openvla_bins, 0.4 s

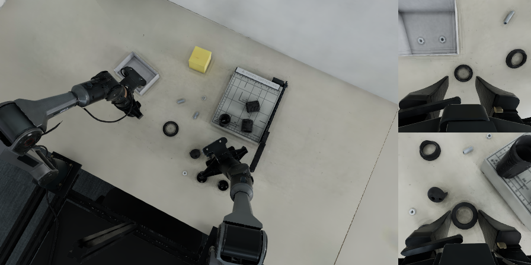R 63 80 1084, -23 -18 96, 86 -49 12, 55. L -236 -98 1081, 4 13 99, 70 70 -12, 56. Camera 1101, 0 -19 -98

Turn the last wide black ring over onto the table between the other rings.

109 115 97 128 105 161 107 140 113 103 172 165 118 144
